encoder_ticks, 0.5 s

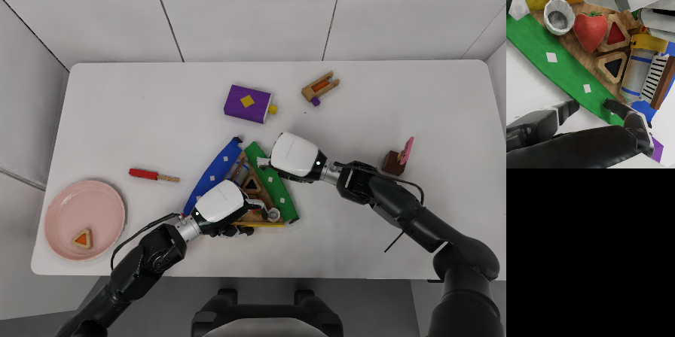R joints -30 -32 51 8 -47 -22 -3, 414 -33 36, 11 32 -94, 28 90 34, 31, tips -12 126 171, -9 180 168, -14 119 104, -35 126 109, -55 129 107. L joints -6 30 -37 -21 35 -5 -21, 286 7 51, -19 -58 -79, 64 -69 34, 31, tips 3 123 175, 1 177 171, 10 120 106, 31 124 110, 49 127 105. Camera 150 -7 849, 32 2 -95, -2 -100 -3
1703,1684,2626,2134,1510,1802,2017,31,-12,126,171,-9,180,168,-14,119,104,-35,126,109,-55,129,107,1980,2386,1622,1804,2442,1996,1814,31,3,123,175,1,177,171,10,120,106,31,124,110,49,127,105

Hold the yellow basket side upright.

1703,1684,2626,2134,1510,1802,2017,27,-12,126,171,-9,181,168,-14,119,104,-35,126,109,-55,129,106,1954,2388,1621,1819,2422,1996,1810,28,3,123,175,1,177,171,10,120,106,31,124,110,49,127,105
